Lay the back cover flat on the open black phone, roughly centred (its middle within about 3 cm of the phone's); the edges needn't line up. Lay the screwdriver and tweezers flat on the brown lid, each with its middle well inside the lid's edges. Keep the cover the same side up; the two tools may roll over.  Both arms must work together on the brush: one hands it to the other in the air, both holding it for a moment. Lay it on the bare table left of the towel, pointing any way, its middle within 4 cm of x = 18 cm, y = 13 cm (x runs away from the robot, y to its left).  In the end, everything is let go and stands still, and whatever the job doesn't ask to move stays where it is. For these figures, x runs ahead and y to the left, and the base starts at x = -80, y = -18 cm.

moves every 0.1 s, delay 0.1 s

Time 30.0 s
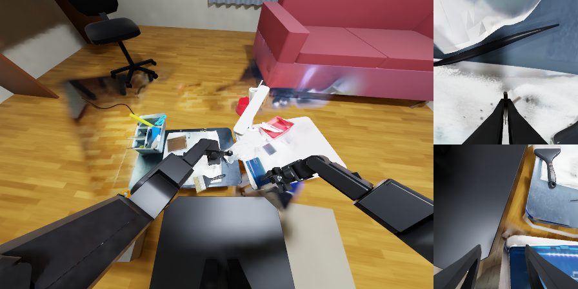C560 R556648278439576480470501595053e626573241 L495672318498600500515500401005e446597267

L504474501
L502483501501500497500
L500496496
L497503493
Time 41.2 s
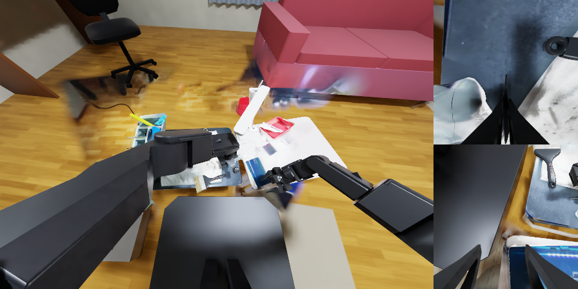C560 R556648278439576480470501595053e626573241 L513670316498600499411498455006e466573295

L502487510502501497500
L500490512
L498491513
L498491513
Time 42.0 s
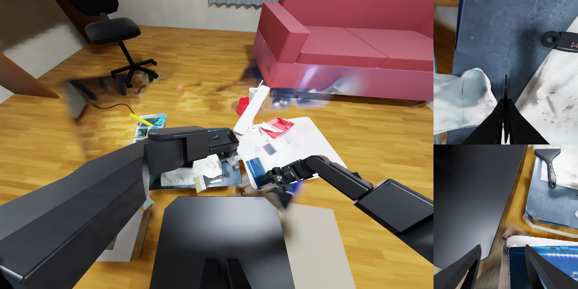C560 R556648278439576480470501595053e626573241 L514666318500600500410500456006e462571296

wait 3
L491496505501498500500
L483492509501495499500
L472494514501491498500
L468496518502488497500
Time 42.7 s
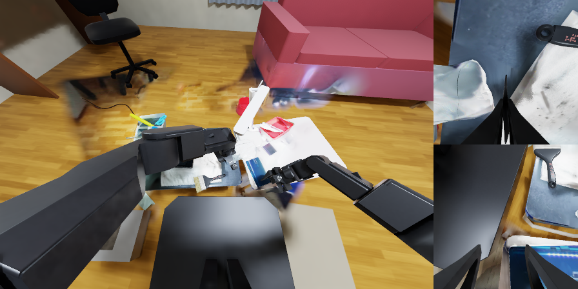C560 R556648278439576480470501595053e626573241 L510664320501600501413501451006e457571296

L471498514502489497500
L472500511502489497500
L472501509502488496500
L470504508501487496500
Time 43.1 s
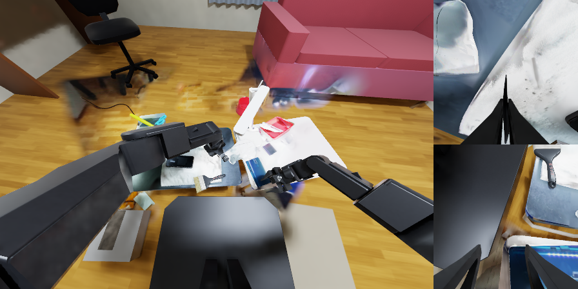C560 R556648278439576480470501595053e626573241 L497661329505600507422508438006e444571296

L466508504500487497500
L467508504501487498500
L467507506501487498500
R495501501 L467506506501488497500
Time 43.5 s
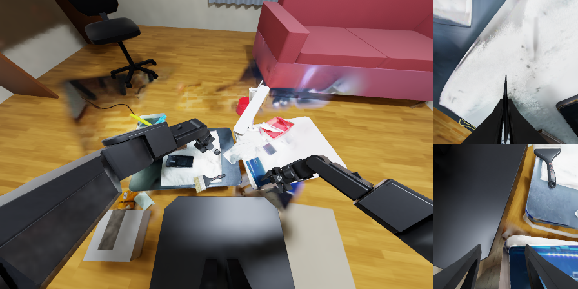C560 R556648278439576480470501595053e626573241 L484661335508599512435514425006e433572292

R489503503e495503507 L466507507501487498500
R484502505e493506509 L464508506501487499500
R476503508 L465509505501486498500
R472504512 L463510505501486499500
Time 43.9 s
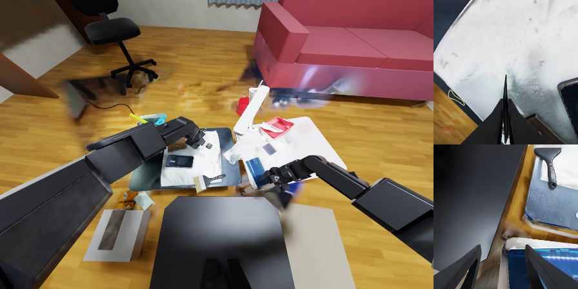C560 R553649279440578480470501595053e624576243 L471659343510598520452522415006e424571289

R469504513 L461510505501486499500
R467504515 L462510506501486499500
R465505515 L461511506501486500500
R463504515 L463512504501486500500
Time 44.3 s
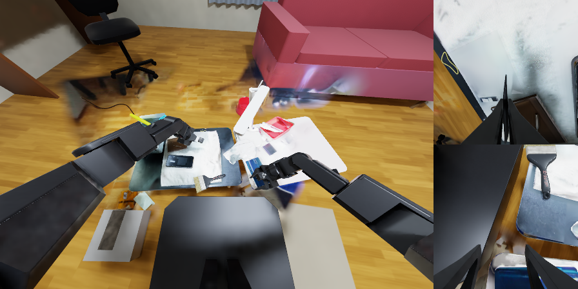C560 R543652282440577480469501595053e617581247 L459659349509596526467527410006e419571286

R463504515 L468517501499490500500
R463505516e475511521 L472522498498494500500
R464504515e476509521 L475522499498496503500
R467507514 L485520497498498503500
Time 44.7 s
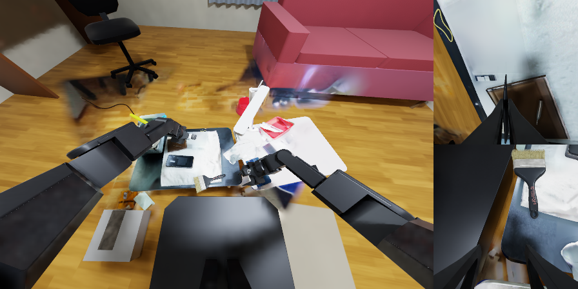C560 R529653287439577480470501595053e608587252 L448662352508595529479530407006e417571285

R465509513 L495518496
R466509510 L504514497
R468513510 L505511497
R471518509 L502509498
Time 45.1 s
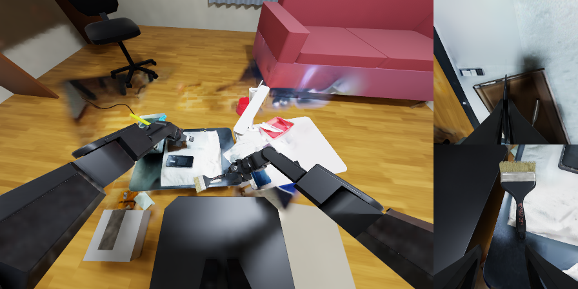C560 R516657291438576480470500595053e598591258 L444667352506596528481529406006e419572286

R480513505 L501506498
R487510502 L503505498
R493513502 L504504499
R495510502 L504504499500501501512
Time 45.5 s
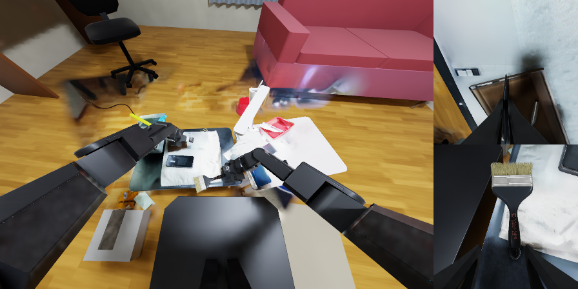C560 R510663292439576480470501595053e591593261 L443669351506596528481528406006e420572286

R494503501 L504504499500501501512
R497499503 L505504498499501500508
R497499504 L504503498
R497499504
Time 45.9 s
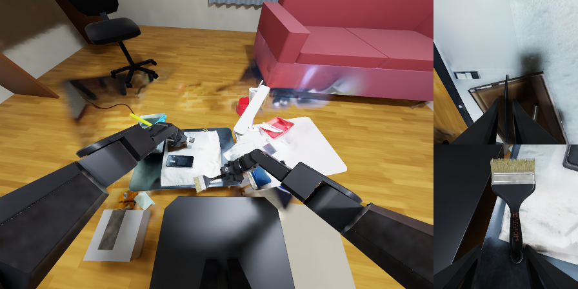C560 R509664291439576480470501595053e590593261 L445669351506596527480528406017e421572286

R497499504
R497499502 L499493500
R498500500 L499487500
L504487502
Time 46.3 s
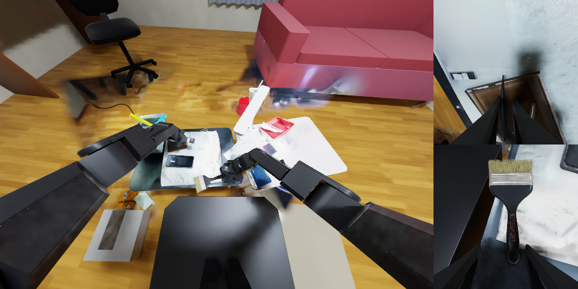C560 R509663292439576480470501595053e590593262 L445668350505596526479526406017e420572286

L499487503
L497488501
L498487502
L498488502
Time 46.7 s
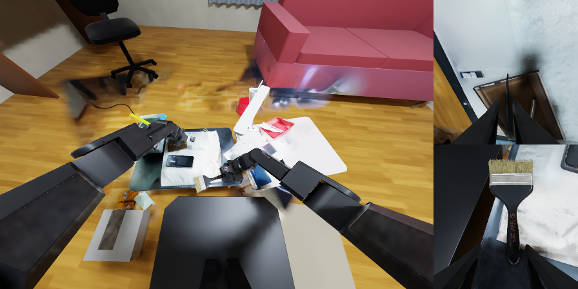C560 R509663292439576480470501595053e590593262 L446665351505596526479527406017e418571285

L499489502
L499489502
L498489502
L497491502
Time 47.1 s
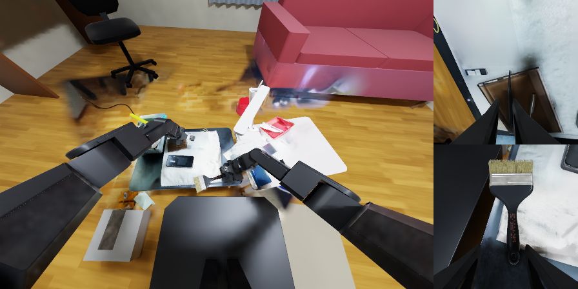C560 R509663292439576480470501595053e589593262 L446662351505596526479527406017e416571285

L497494502
L497496501
L497496501
L497496501
L497496501
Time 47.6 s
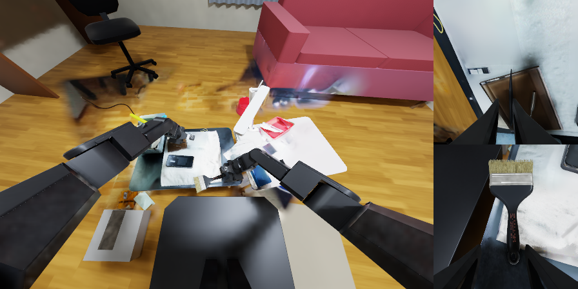C560 R509663292439576480470501595053e589593262 L446661351505596527479527406017e415570284

L497498501
hold
hold
hold
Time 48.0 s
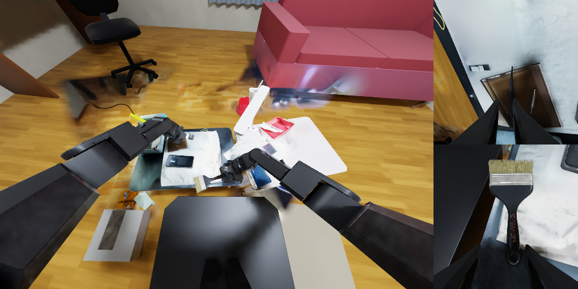C560 R509663292439576480470501595053e589593262 L445660351505596527480528406017e415570284

R495503502
R491506505
R486509505
R486511504500499500500
R489513500
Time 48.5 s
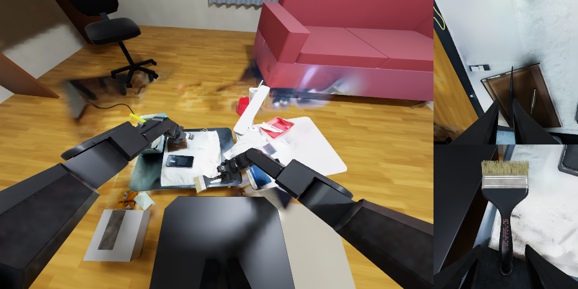C560 R504666294439576480469500595053e585593265 L445660351506596527480528406017e414570284

R492513498
R495510497
R497508497
R497504499
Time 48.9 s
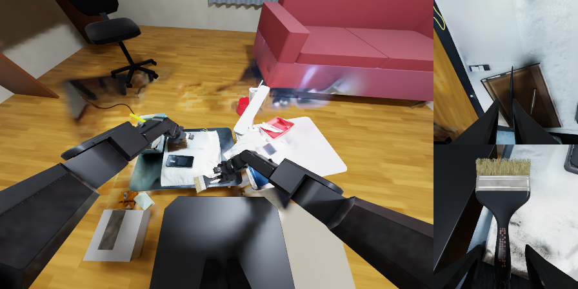C560 R501670294439576480469500595053e581594267 L445660351506596527480528406017e414570284

R499503499
hold
R500501500
R500500500500499500460
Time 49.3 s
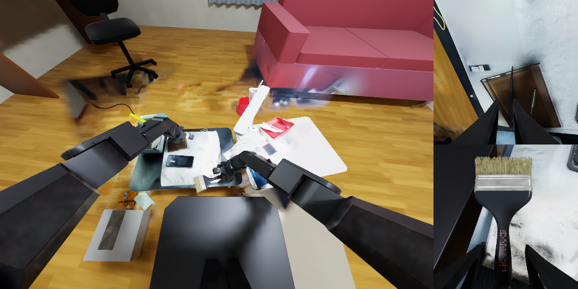C560 R501671293439577479469501595053e580594267 L445660351506596527480528406017e414570284

R499500500500499500460
R500500500500500500461
R500500500500500500475
R500500499499500500475
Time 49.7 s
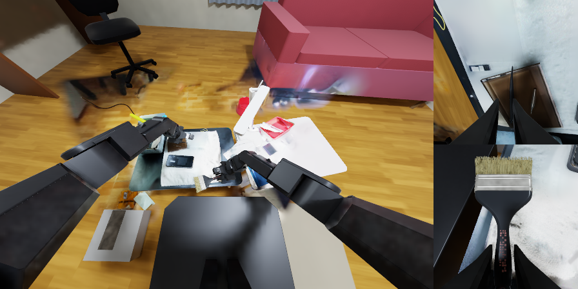C560 R500671293439577479468500595026e580594267 L445660351506596527480528406017e414570284

R500500500499500500475
R499495501 L501496488
R500491500 L503493475
R499487499 L505494463499500498540
R497484500500502502490 L508503450495500496540
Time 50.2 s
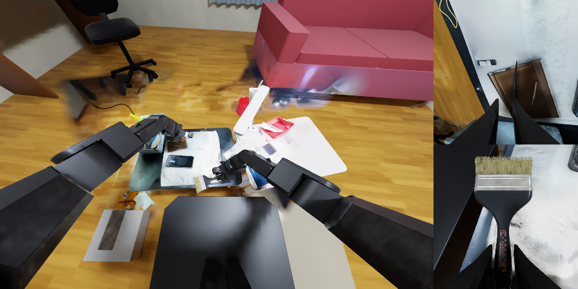C560 R500670294441578479467501595026e580594267 L445655349505595529482530406024e410570280

R497485500501502503490 L509503458496501496540
R495486496500503502490 L507496464496498493540
R493487491498505501490 L507494462494495489537
R492488492499505502490 L502499464495496491521
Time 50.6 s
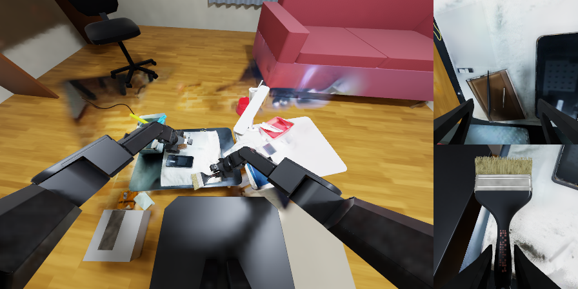C560 R498664295440578482472500596026e580595265 L448652334515596523489525404093e401574268

R488488493499504503490 L501501461494497491506
R483487494499505503490 L505497458493496489500
R481489494499504503490 L503498463494496491500
R482491491499503503490 L502500461494497491500
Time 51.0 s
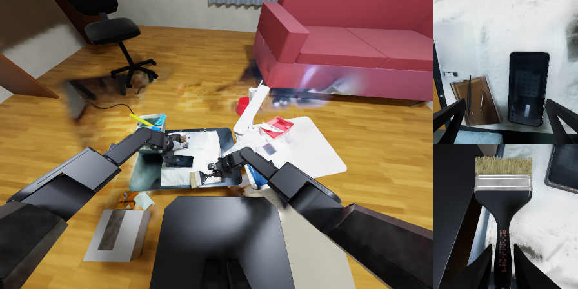C560 R494660295439578485477500597026e579597261 L449649321528594518498519402099e395575257

R484493493499503502490 L505497459494496489500
R486493494499503503490 L502499461495497491500
R487494494499503503490 L502500460495497491500
R490495494499503503490 L505496459495496488500
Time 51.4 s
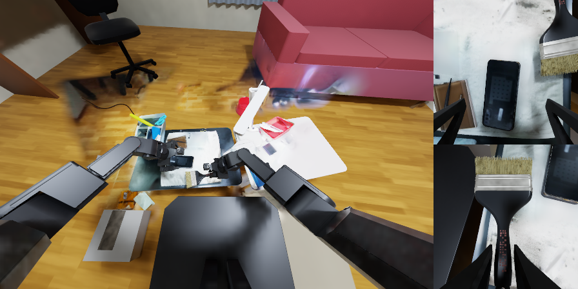C560 R490659294439578487480500598026e576599259 L451647310540591514505513401099e390574248

R491496493499502503490 L502497460495497490500
R493497493 L504502460495498491500
R495497494 L509503466496498491500
R497497495 L509505466496498492500
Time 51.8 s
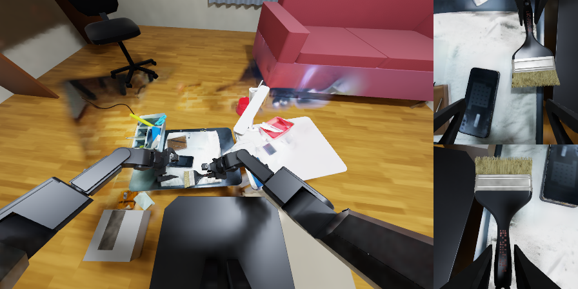C560 R489659294438578489482500598026e575600257 L453644299553584513512508401099e386573238

R497497495 L507505471496498493500
R497497495 L502504480497499497500
R498499495 L504508487498499498500
R498499498 L507510490498499497500
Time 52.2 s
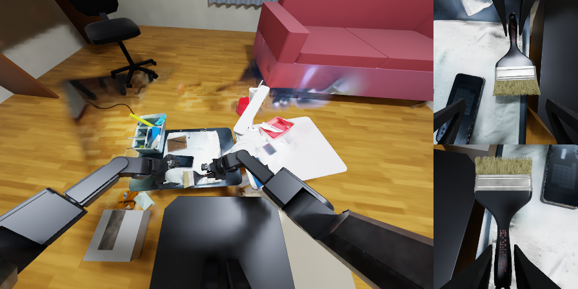C560 R488658293437577488482500598026e575600257 L456644292560579513515505401099e385573233

L507514488497499497500
L507515488497499497500
L508516487497499497500
L508515487496499497500
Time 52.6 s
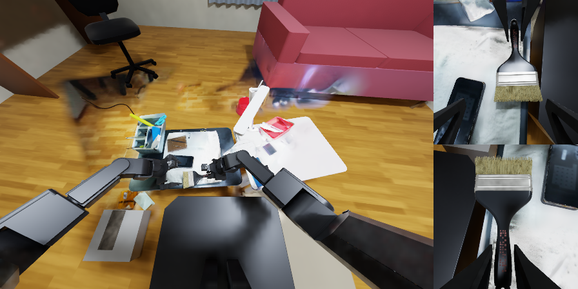C560 R488658293437577488482500598026e575600256 L457645292564576514516505401099e386574233

L508515486496499498500
L507514488497499498500
L506512487497500499500
L503511488497500500500
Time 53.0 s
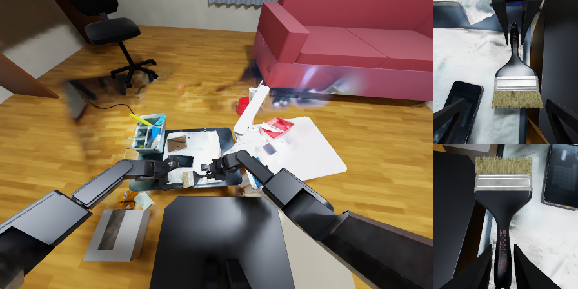C560 R488658293437577488482500598026e575600256 L459646292566574514517504402099e387575232

L503510488497500500500
L503510488497500500500
L503510488497500500500
L503508490
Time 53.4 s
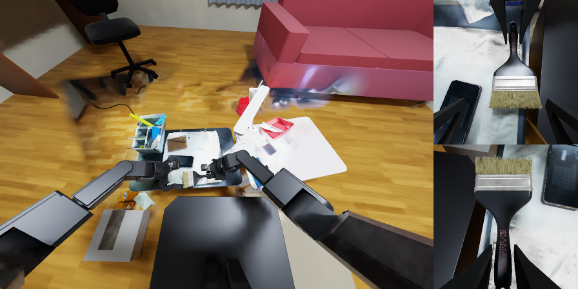C560 R488658293437577488482500598026e575600256 L459648290566574513518502402099e387576232

L502504495
L501502498
hold
hold
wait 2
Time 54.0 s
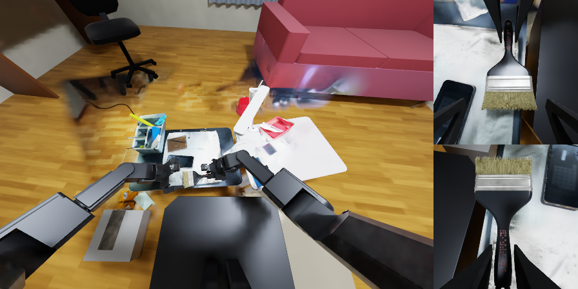C560 R488658293437577488482500598026e575600256 L460649289566574513517501402099e388577231

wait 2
L504504500
L509508499
L514511499
L514511500
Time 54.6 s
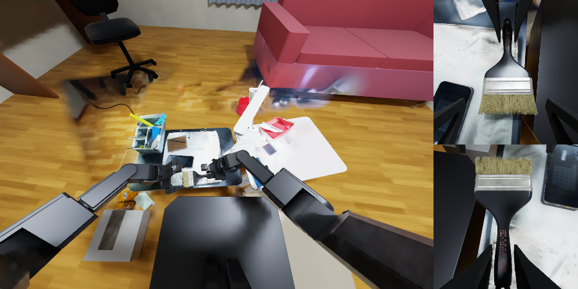C560 R488658293437577488482500598026e575600256 L462651289565575513517501402099e389578231

L510508501
L507506503
L505505505
L506504506
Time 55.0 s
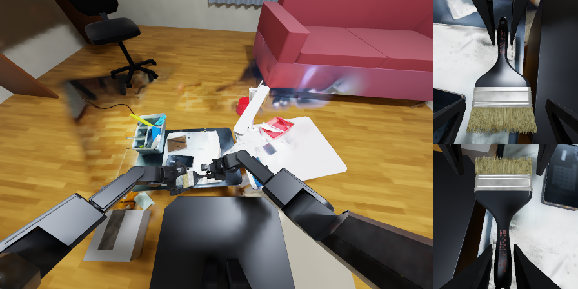C560 R488658293437577488482500598026e575600256 L466656287565575512517500402099e393582232

L505503506
L504502506
L504502507
L503501507
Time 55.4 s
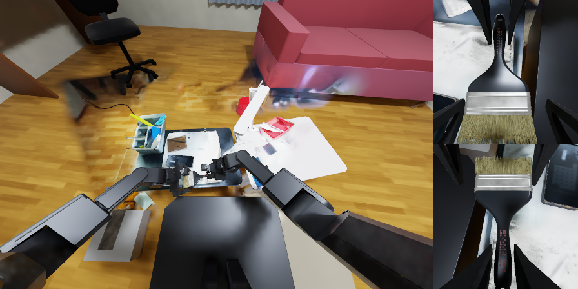C560 R488658293437577488482500598026e575600256 L468658287565575511518500402099e394583232

L503499507
L501498508
L502498508
L502497508
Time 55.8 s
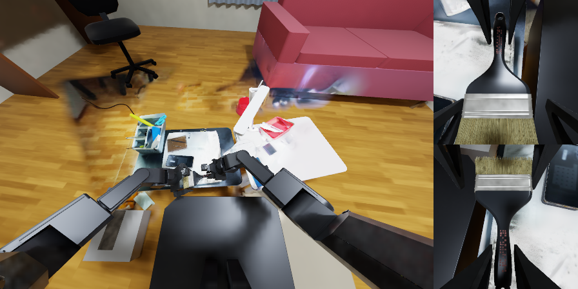C560 R488658293437577488482500598025e575600256 L468659287565575512518500402099e395584232

L501497508501500500460
L501496508501500500460
R500500503 L502496505501501499460
R501500503 L503495504501501499460
